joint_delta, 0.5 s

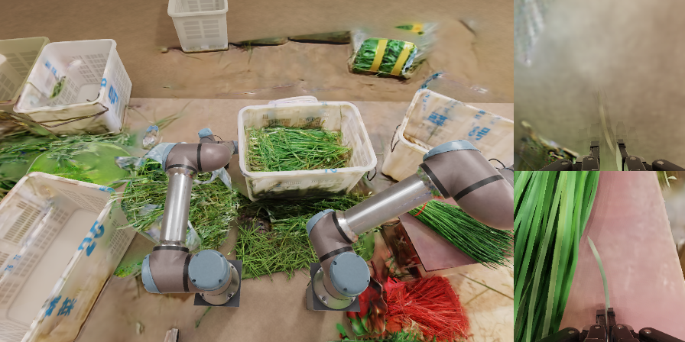R joints 19 -39 75 -125 -90 22, 364 -874 337, 0 0 -100, 100 -5 0, 4. L joints 92 -4 51 -115 -105 147, 686 304 32, -35 -28 -89, 63 -78 0, 19. Camera -174 49 1438, 54 3 -84, 3 -100 -1

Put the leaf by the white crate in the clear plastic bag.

R500500500500500500499 L497504504492498498501
